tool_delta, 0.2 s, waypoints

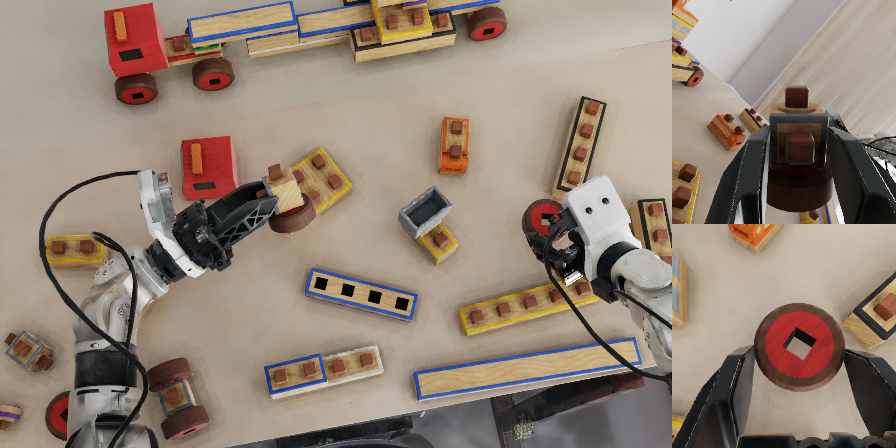R 245 875 287, -36 72 59, 86 0 51, 51. L -73 789 293, 83 -24 50, 24 -65 -72, 31. Camera 929, 0 95 32, 100 0 0

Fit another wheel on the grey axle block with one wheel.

R503501498499500500459 L500500500500500500469
